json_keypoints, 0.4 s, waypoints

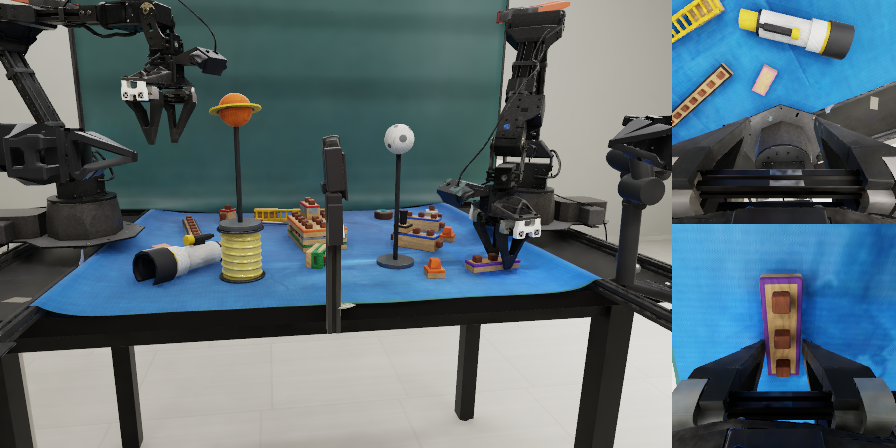R -216 -309 22, 1 -1 -100, 99 12 1, 30. L -84 290 239, -1 1 -100, -91 42 2, 56. Camera -979 107 274, 96 -14 -22, -15 -99 0
{"right": {"points": [-216.8, -307.1, 141.8, -240.6, -311.6, 21.6, -190.5, -305.6, 22.0]}, "left": {"points": [-82.4, 289.1, 358.7, -118.2, 306.1, 239.3, -49.7, 274.2, 238.1]}}

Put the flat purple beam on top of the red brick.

{"right": {"points": [-216.5, -319.1, 305.5, -237.0, -319.2, 185.6, -197.6, -319.9, 185.4]}, "left": {"points": [-82.5, 289.1, 358.8, -118.6, 306.3, 239.4, -49.4, 274.0, 238.2]}}
